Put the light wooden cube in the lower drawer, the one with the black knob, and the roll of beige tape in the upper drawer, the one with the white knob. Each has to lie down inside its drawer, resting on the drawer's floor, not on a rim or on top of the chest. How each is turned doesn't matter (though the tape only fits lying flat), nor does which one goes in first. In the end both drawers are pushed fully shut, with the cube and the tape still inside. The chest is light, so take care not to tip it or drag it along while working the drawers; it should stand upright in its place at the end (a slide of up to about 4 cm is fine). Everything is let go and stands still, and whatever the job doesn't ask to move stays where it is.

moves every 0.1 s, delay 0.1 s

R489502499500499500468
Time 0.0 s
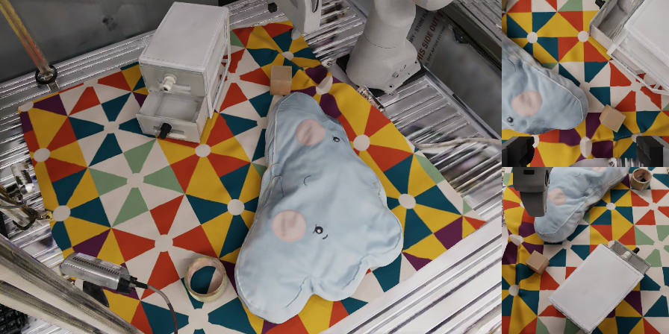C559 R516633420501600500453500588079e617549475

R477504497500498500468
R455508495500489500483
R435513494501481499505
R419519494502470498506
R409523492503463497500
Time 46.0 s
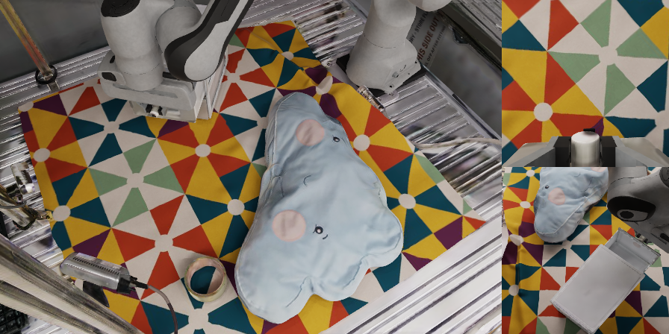C559 R445675392500600500402500520021e538563436

R492499471
R494499482
R496499490
R497499496
R498499498
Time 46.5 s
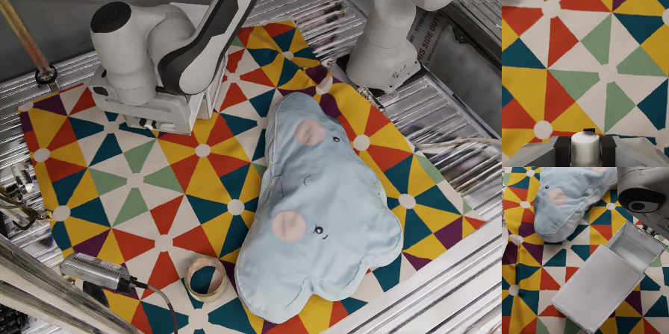C559 R443675384500600499402500520021e536567432

R499499499
hold
hold
R500499502
R500499502
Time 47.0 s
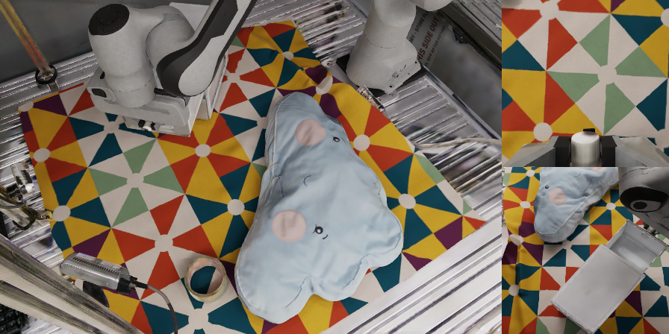C559 R442675383500600500402500522021e535567432

R500499502
hold
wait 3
R501500502500500500526
R501500501500500500526
R501499501500499500518
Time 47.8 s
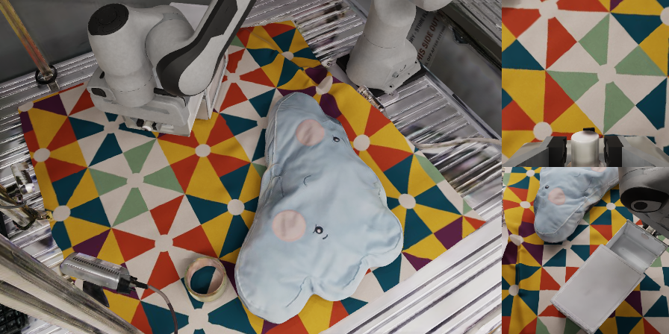C559 R442675383500600500402500522038e535567432

R501499499
R501499498
R501499498
R501499499
hold
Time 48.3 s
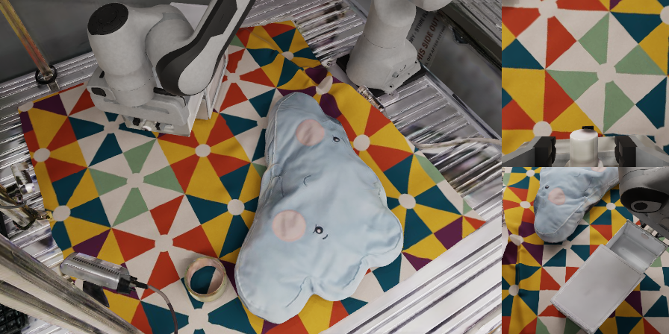C559 R442675384500600500402500522046e535567433

R501491499
R501483499
R506478489500500500500
R511475480500501500500
R522477460500510500500
R530481443500519500500
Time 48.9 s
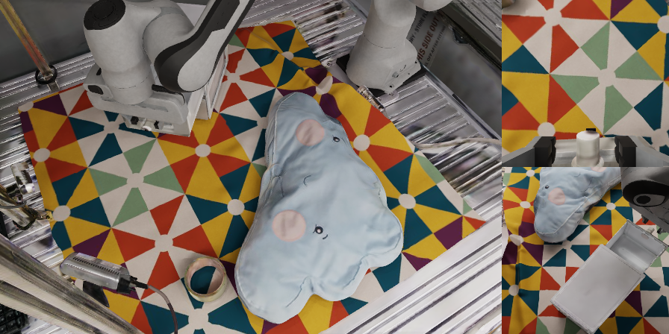C559 R443670380500600500402500522046e536566432

R536489429500529500500
R539496423500535500500
R537504423500540500500
R533512425500543500500
R528522427500544500500
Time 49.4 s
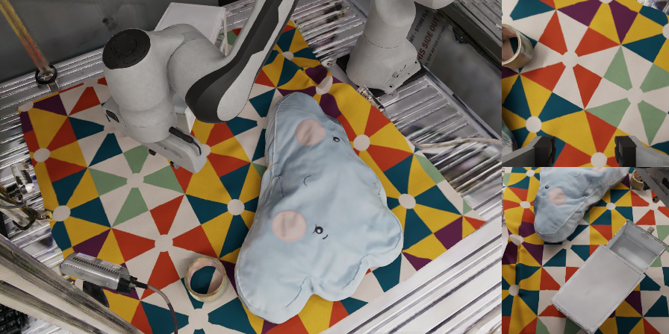C559 R458666353500600500418500557046e542567423

R525529426500545499500
R522536428500541499500
R521539429499538499500
R516539439499529499500
R512538448499522499500
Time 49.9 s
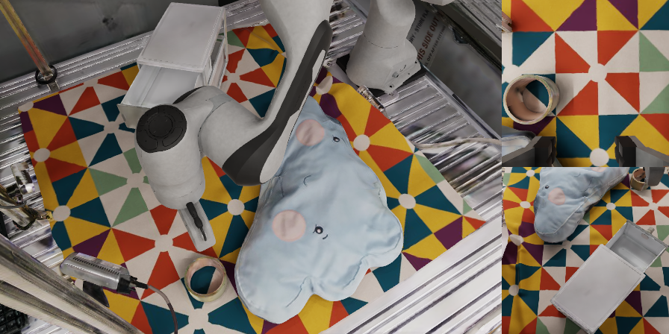C559 R471675327499600501455498589046e544576409

R506531463499514499500
R501525473498508499500
R498514484498505499500
R497507490498504499500
R497502494498504499500
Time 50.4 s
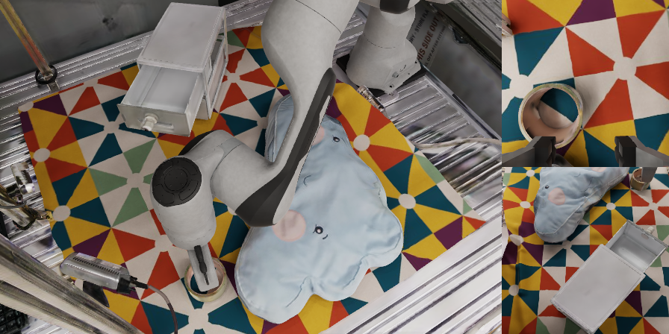C559 R474686316499600502467498594046e544587401

R499500495498504499500
R500500495498504498500
R500501496499503498500
R500501496
R500502497
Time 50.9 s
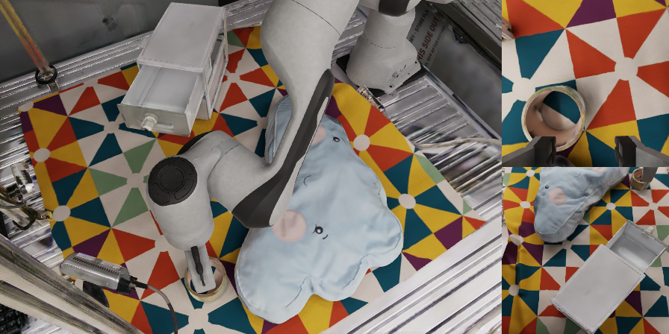C559 R473686316500600501469500595046e543588401

R500502497
R500502499
hold
hold
hold
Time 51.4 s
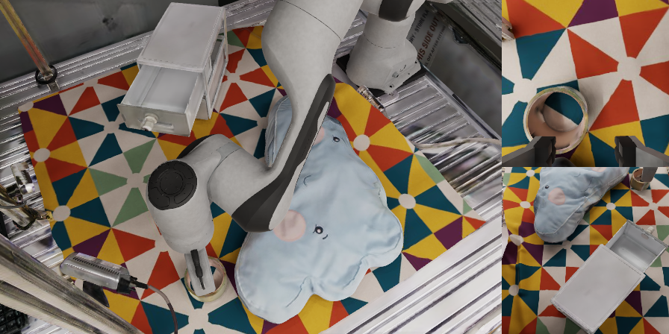C559 R474686315500600501469499595046e544589399

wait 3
R501511501
R501523502
R501537502
R500547501
R499544499
R498537497
R497526496
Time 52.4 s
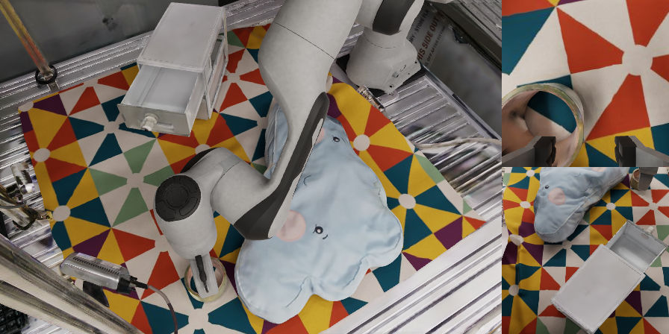C559 R474699316501600503470498595046e542594398

R496518495497500501500
R497510495497500501500
R497505496
R497502496
R497501496
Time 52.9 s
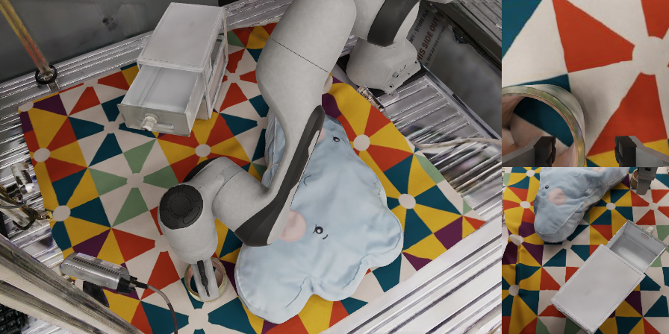C559 R474705316501600502470498595046e542599397

R498501497
R498502498
R499502499
hold
hold
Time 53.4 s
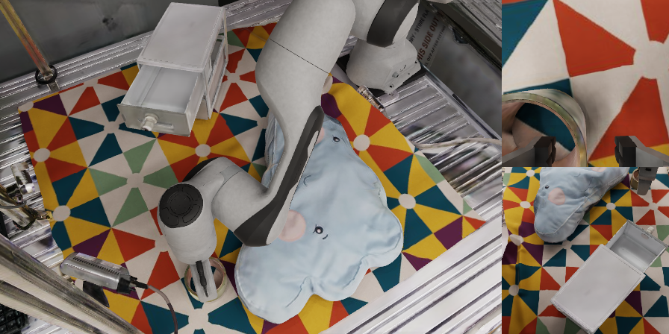C559 R473705315500600501470499595046e541599397

hold
hold
hold
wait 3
R500500500500499500493
R500500500500500500493
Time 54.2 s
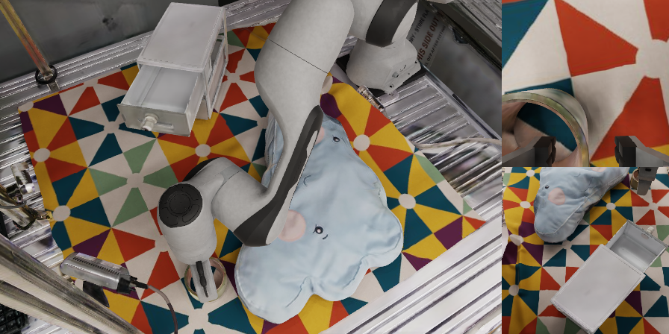C559 R474705315500600500470500595043e541599397

R500500500500500500486
R500500500500500500486
R500500500500500500493
R500500500500500500492
R500500500500500500488
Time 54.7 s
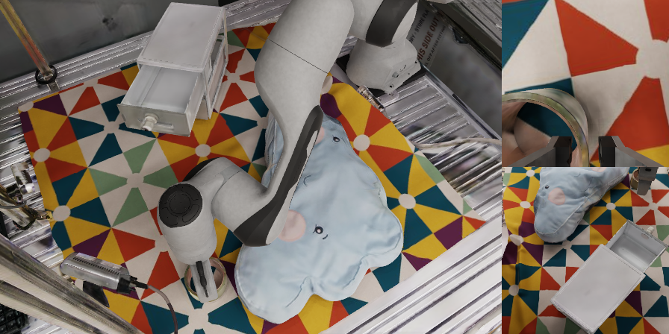C559 R474705315500600500470500595018e541599397

R500500500500500500491
R500500501500500500495
R500500500500500500495
R500500500500500500495
R500490501
R500480501
R495465509500499500495
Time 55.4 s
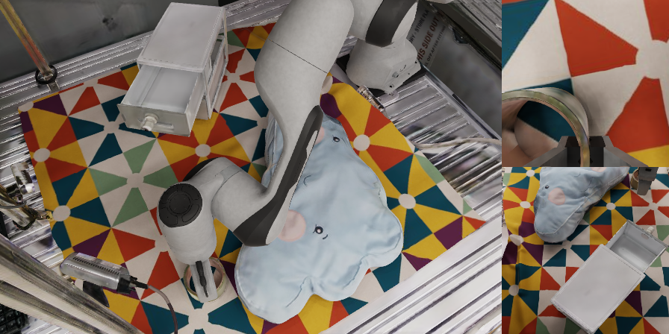C559 R473705315500600500470500595006e541599397

R490452518501498500495
R483439536502492499495
R480431552502487499495
R478430566502481499495
R480432574503477499495
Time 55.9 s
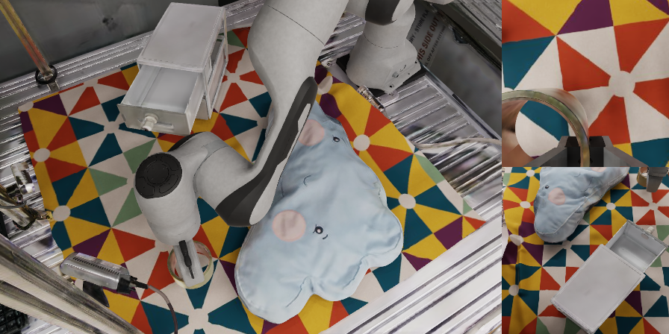C559 R465689321499600498461502592006e540590403

R483438579503473499495
R486443581504470500495
R487449583504468500495
R489454585504468500495
R489459587504468500495
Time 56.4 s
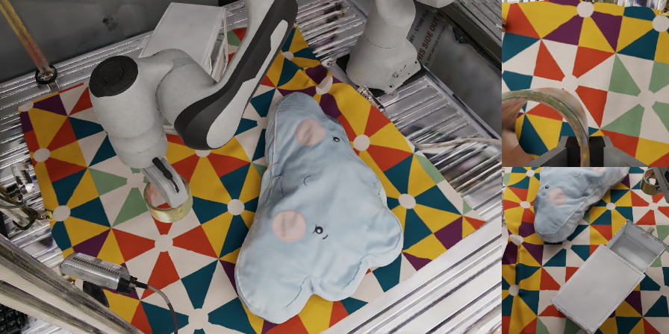C559 R452667347500600497431502573006e539572418

R489462588504468501495
R490467590504469501495
R492470590504470500495
R494476590504474500495
R495481588504477500495
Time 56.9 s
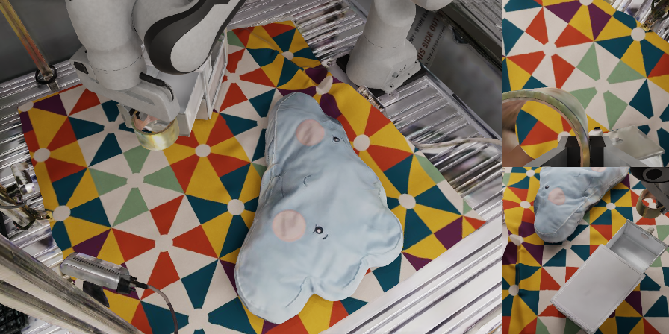C559 R442654378500600497408501540006e541562433

R498488578503484500495
R502493568503489500495
R506498550503494500495
R508502536503496500495
R510502521503498500495
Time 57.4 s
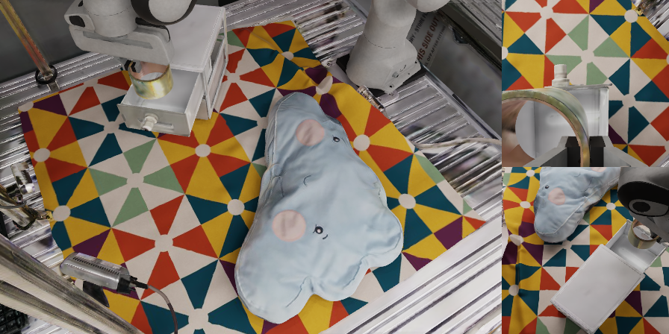C559 R436650404500600498403501523006e542558443

R510501512503499500495
R510499508
R510498507
R509498507
R509498507
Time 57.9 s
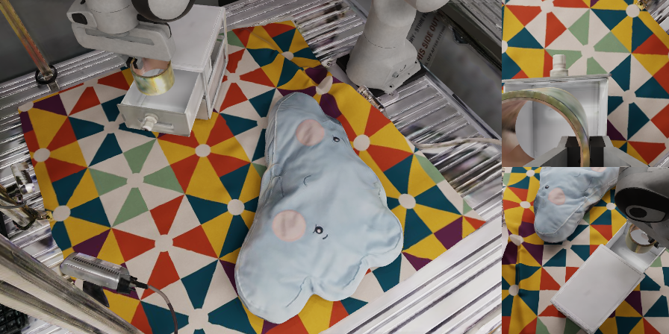C559 R436651406501600498402501522006e542557444

R509497506
R507497505
R504498503
R501499502
hold
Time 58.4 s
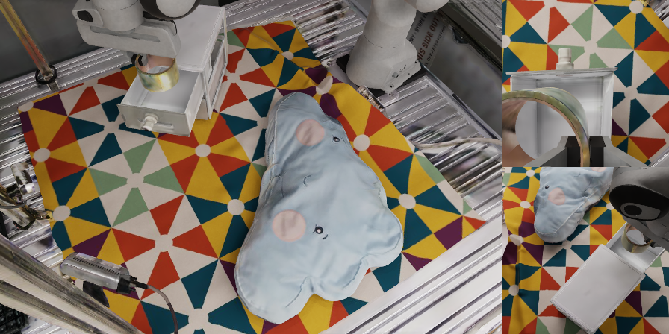C559 R439651408501600500402501520006e544556444

R498502499
R498502499
R498502498
R498501499
R498501499
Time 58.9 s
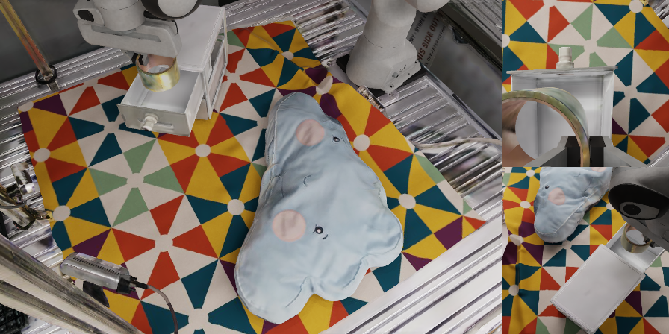C559 R439650408500600500402500521006e545556444

R498501499
R498501499
R498501499
R497512499
R497523500
R499536500
R501546500
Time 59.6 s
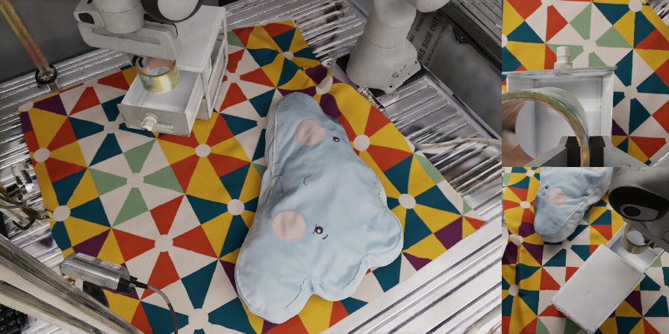C559 R439653408500600500402500521006e544557444

R504550500
R506550499
R507544499
R507539498
R505529499
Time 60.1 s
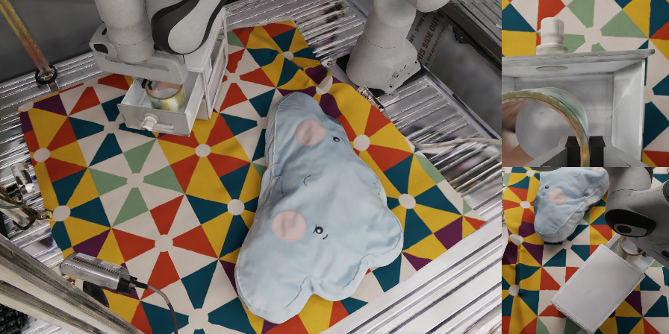C559 R440671408500600500402500521006e538561442

R503522499
R501512500
R501505500
hold
hold
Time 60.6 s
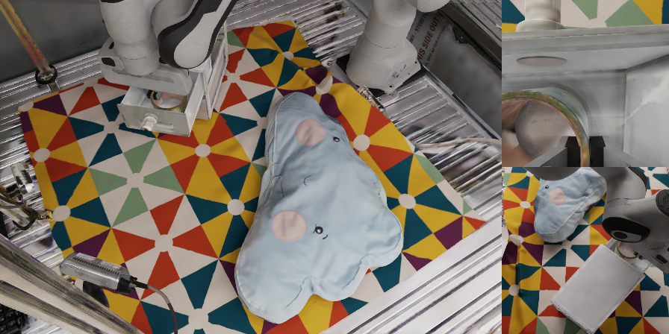C559 R441678407501600500402500521006e535564440

hold
R501499500500500500515
R501499500500500500515
R501499500500500500514
hold
hold
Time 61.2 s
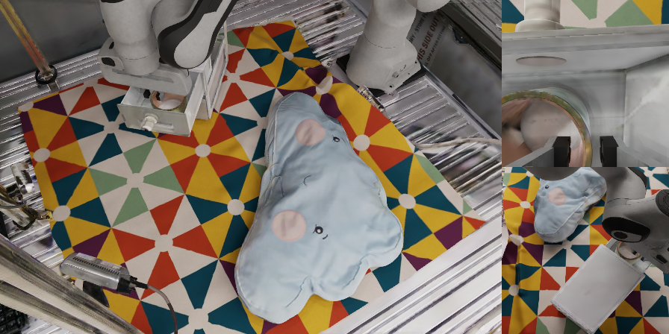C559 R441678407500600501402500521021e535564441

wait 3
R501488500
R501476500
R501462500
R503452500
R508457492
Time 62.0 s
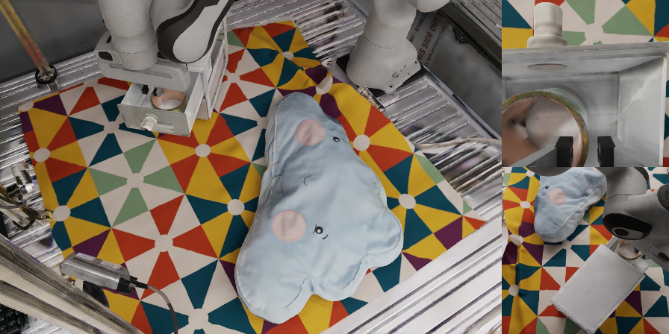C559 R441673407499600500402499521019e537562441

R512467483
R520482467
R527494455
R533501447
R535502445
